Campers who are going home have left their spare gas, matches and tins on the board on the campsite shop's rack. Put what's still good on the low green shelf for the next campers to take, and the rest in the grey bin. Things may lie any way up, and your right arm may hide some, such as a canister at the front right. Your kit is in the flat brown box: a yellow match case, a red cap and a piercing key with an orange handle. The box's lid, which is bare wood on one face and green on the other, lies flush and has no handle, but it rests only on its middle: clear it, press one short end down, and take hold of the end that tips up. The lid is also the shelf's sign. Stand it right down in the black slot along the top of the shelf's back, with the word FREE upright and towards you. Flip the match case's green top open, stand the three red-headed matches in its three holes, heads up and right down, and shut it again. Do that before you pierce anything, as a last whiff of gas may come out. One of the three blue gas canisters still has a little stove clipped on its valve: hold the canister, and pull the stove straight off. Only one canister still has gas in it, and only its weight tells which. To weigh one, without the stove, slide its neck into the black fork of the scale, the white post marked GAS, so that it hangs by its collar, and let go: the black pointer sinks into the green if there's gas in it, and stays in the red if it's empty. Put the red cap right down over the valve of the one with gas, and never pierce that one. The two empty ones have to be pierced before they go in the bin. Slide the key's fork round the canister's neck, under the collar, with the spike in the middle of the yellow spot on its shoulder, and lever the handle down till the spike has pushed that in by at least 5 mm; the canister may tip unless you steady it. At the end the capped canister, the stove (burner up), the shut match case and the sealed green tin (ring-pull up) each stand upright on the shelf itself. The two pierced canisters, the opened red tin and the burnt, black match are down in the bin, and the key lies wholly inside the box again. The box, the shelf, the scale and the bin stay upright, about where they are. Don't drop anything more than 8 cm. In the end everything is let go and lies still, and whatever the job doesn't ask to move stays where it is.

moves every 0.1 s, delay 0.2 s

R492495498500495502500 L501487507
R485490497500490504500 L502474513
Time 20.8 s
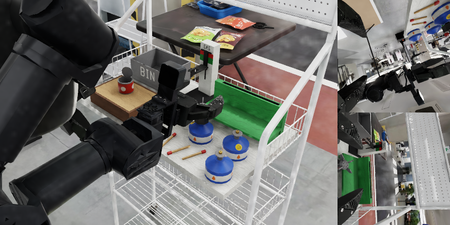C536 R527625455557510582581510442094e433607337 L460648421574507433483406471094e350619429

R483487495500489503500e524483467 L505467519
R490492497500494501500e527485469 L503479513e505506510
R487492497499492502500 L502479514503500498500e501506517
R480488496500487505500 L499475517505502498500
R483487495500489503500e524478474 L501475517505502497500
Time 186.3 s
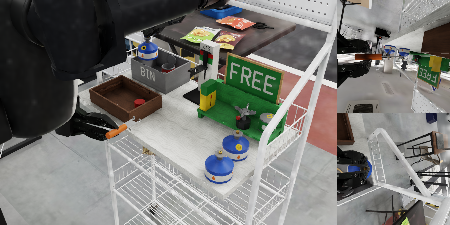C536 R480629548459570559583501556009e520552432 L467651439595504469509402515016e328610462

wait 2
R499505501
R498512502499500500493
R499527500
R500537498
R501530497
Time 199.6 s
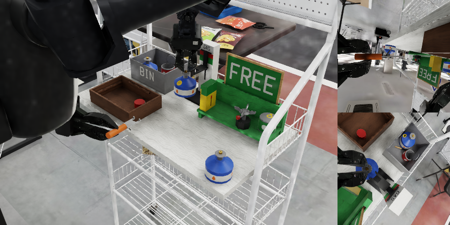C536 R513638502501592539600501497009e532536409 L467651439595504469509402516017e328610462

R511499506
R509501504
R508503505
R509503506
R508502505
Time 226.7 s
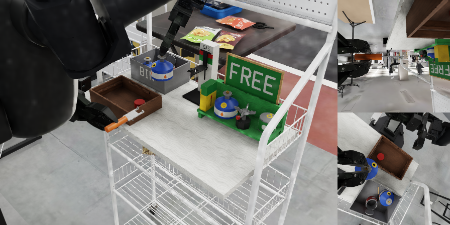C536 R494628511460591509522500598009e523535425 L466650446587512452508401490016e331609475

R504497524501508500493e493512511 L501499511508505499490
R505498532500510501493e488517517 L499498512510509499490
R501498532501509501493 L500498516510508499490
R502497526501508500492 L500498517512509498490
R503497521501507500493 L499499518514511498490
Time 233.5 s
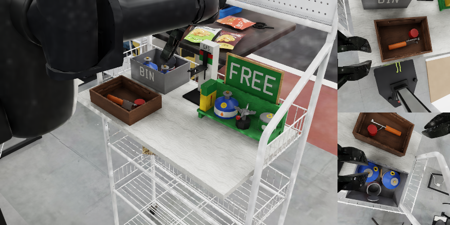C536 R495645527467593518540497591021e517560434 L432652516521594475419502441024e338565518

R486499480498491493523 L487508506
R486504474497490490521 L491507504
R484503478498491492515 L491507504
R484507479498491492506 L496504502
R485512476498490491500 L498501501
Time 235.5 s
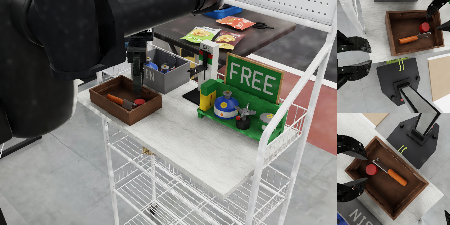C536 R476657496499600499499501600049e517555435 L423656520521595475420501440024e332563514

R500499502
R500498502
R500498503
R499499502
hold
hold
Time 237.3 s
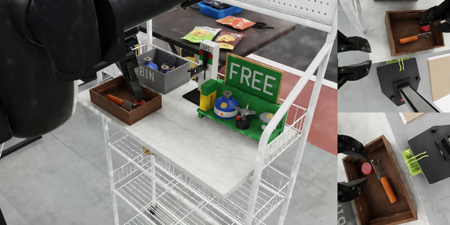C536 R474663496520598503458506591049e510554441 L423656520521595475420501440024e332563514

R501510497
R501503501500500501491
R502501501500500500491
R501500500500501500460e504510496
R501500500500501500460e504510496
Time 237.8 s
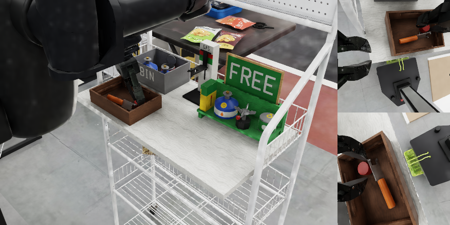C536 R476667497521598503457507590045e511560440 L423656520521595475420501440024e332563514

R500502499500501501466
R500501500500500500466
R501501499500500500466
R504487499500499500490
R506472498500498500490
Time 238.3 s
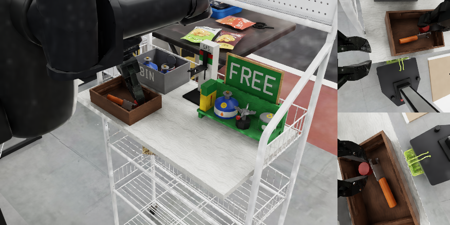C536 R476667497521598503457506590036e512562438 L423656520521595475420501440024e332563514

R519464498500494500490
R529465495500490500490e527480473
R542467492500487499490e532479465
R545469490501484500490
R550468491501484499490
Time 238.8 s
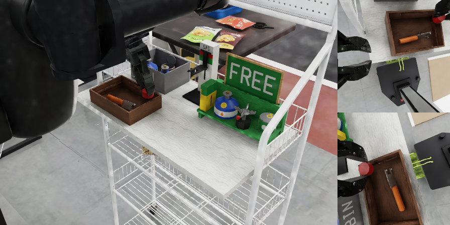C536 R485654494520598504447507585036e520553431 L423656520521595475420501440024e332563514

R551469490501485499490
R551469491501485499490
R554469490501485498490
R547475492501487498490
R542482492500490499490
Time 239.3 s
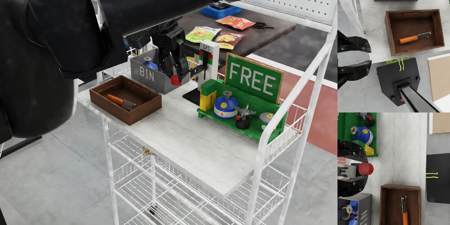C536 R508638489517598511424506564036e531541413 L423656520521595475420501440024e332563514

R538486492500491499490
R541493492501491498490
R540501491501491498490
R537505489500492498490
R525503493500496498490e501498496
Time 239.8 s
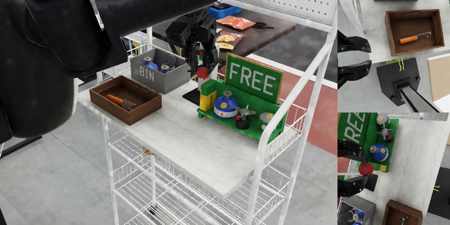C536 R527632485514598515412505547036e534536403 L423656520521595475420501440024e332563514

R519507495500497499490e500500499
R519510496500496498490
R519511494499497498490
R514511494
R513508496500499499490
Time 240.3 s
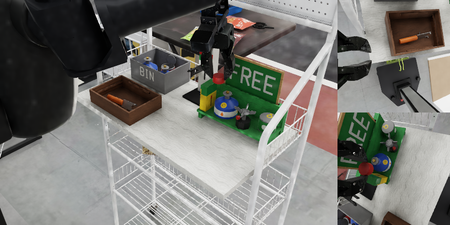C536 R537635482513598517408506538036e535537401 L423656520521595475420501440024e332563514

R511507496500498499490
R511506496
R510506497500499499490
R510506497
R510506496499499498490
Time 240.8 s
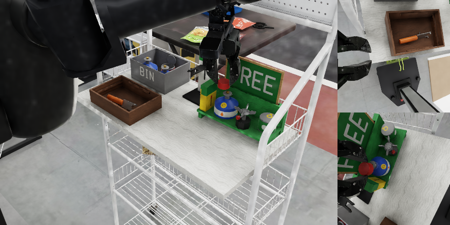C536 R541638481512598517406505535036e535538401 L423656520521595475420501440024e332563514

R508504497
R506502498
R505501499
R505501499
R504501499
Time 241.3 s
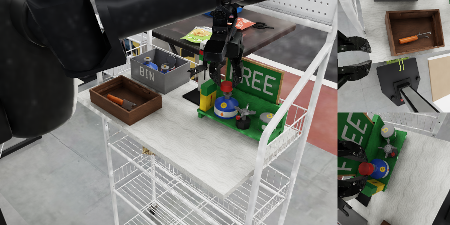C536 R543640480512598517406506534036e535539401 L423656520521595475420501440024e332563514

R504502499
R503501499
R502500499
hold
hold
hold
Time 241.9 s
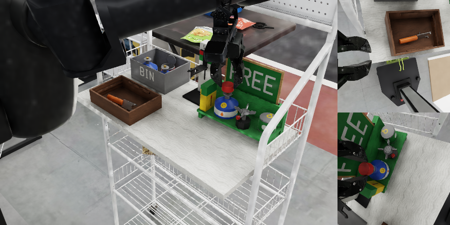C536 R544640480513598517406507534036e536539401 L423656520521595475420501440024e332563514

hold
R500503501502499500490
R500506501503499499490
R498507500
R497507501
R499507501
R499506501
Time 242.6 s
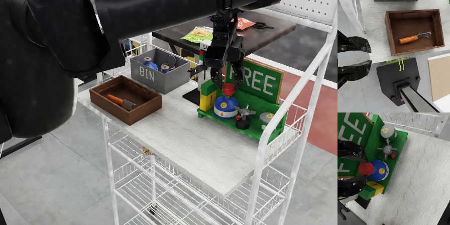C536 R544642480514597519406507533036e536541399 L423656520521595475420501440024e332563514

R499506501
R500507501
R500507500
R500504500
R500500500
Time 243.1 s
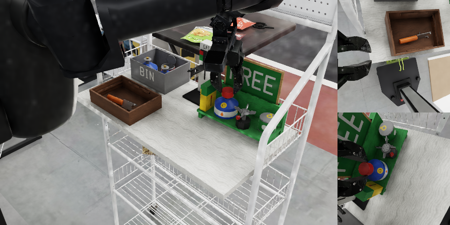C536 R544645480514597519406507533036e536542400 L423656520521595475420501440024e332563514

hold
hold
hold
R500500500500500500514
R500500500500500500510
R500500500500500500508
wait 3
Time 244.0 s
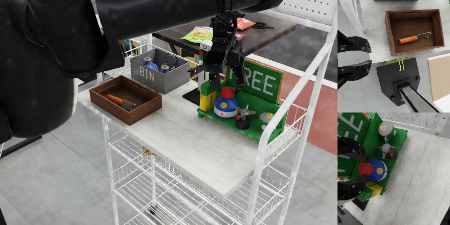C536 R544645480514597519406507533044e536542399 L423656520521595475420501440024e332563514

hold
R498486497
R496473494
R494465489
R491465485
R491467481500499500516
R490470479500499500516
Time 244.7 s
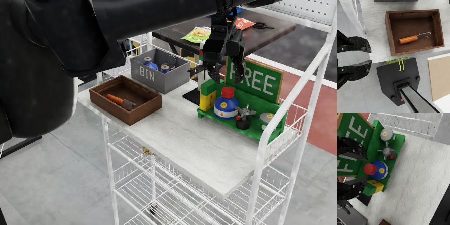C536 R542635476514597519406507534044e537537395 L423656520521595475420501440024e332563514

R492478483500500500512
R494486488500499500505
R497494494
R499498498
hold
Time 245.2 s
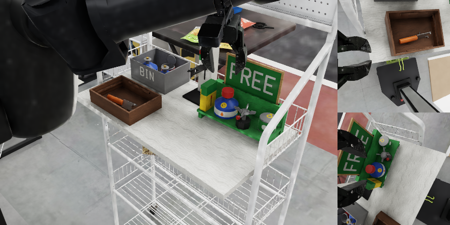C536 R538623469514597519406507533060e537533385 L423656520521595475420501440024e332563514

hold
hold
hold
hold
hold
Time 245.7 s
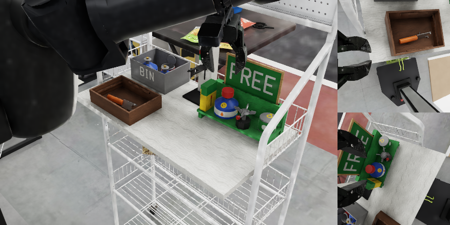C536 R538623468514597519406507533060e537533385 L423656520521595475420501440024e332563514

hold
hold
hold
hold
hold
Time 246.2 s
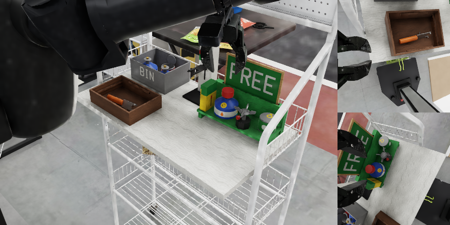C536 R538623468514597519406507533060e537533385 L423656520521595475420501440024e332563514

hold
hold
hold
hold
hold
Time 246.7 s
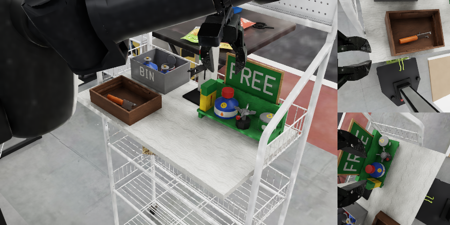C536 R538623468514597519406507533060e537533385 L423656520521595475420501440024e332563514

done
